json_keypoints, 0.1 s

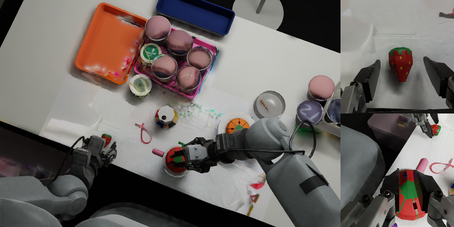R 243 70 148, -33 63 -70, 89 46 0, 21. L 234 290 20, 56 4 -82, 8 -100 0, 55. Camera 141 41 1317, 19 7 -98, 36 -93 0
{"right": {"points": [282.5, -5.2, 232.3, 224.6, 60.6, 147.8, 260.9, 79.6, 147.7]}, "left": {"points": [166.2, 285.5, 119.3, 236.8, 253.0, 20.4, 231.1, 328.0, 20.3]}}

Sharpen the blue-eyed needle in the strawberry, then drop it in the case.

{"right": {"points": [279.4, -2.2, 228.3, 223.1, 64.2, 143.7, 255.9, 81.5, 143.6]}, "left": {"points": [170.9, 285.9, 115.8, 241.5, 255.5, 17.1, 236.2, 326.1, 17.0]}}
